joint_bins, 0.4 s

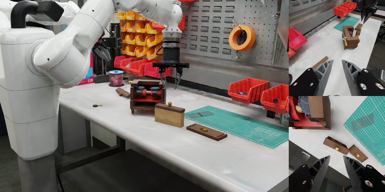R joints 44 -96 -90 -57 99 55 78, 487 -178 158, -12 -9 -99, 62 -78 0, 36. L joints 115 28 -116 -90 -77 28 -56, 489 234 222, 34 -57 -74, -86 -52 0, 23. Camera -434 -978 471, 67 69 -28, 72 -70 0

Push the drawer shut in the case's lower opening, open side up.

118 116 111 141 130 122 145 112 128 128 128 128 128 128 128 70
